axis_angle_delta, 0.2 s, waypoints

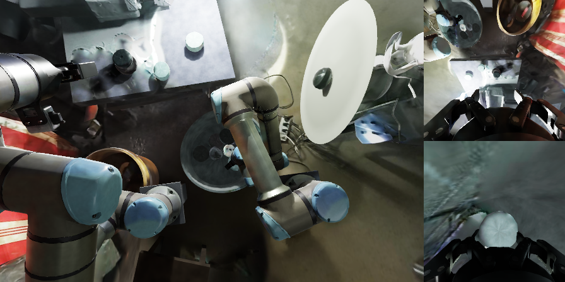R 159 -71 53, -10 3 -99, -59 80 8, 87. L 368 360 902, 49 3 -87, -5 100 0, 87. Camera 132 69 1369, 12 -1 -99, -8 -100 0

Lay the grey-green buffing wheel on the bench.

right position: -0.5 -0.3 -0.1; rotation: -0.70 0.13 -0.71 0.4; gripper: 8.8
left gripper: 8.8
